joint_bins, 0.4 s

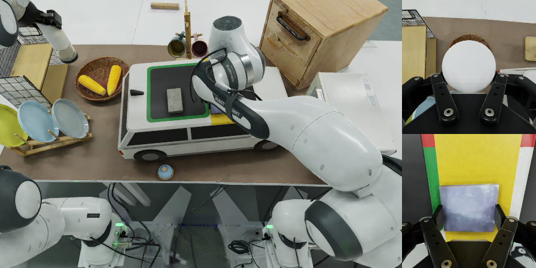R joints -2 -17 33 -120 11 105 21, 385 -93 248, 0 0 -100, 11 -99 0, 71. L joints 0 -22 8 -111 -3 123 8, 557 472 450, 57 3 -82, 5 -100 0, 62. Camera -130 -46 979, 48 2 -88, 1 -100 -2

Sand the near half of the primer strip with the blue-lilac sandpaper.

127 132 128 132 126 127 129 85 128 128 128 128 128 128 128 63
